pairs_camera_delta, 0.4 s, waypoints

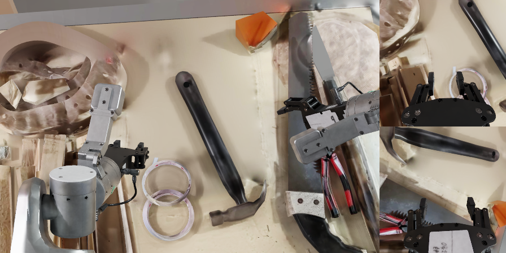R 187 2 924, -56 16 81, -45 -88 -13, 64. L -109 38 910, 16 -24 96, 99 9 -14, 35. Camera 983, 0 -34 -94

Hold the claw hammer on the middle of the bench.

R: position x=-35 y=+22 z=-1 rotation rx=+4.7 ry=+1.7 rz=-23.6 grip=-6 | L: position x=+21 y=+12 z=+2 rotation rx=-1.2 ry=+0.1 rz=+0.5 grip=-1
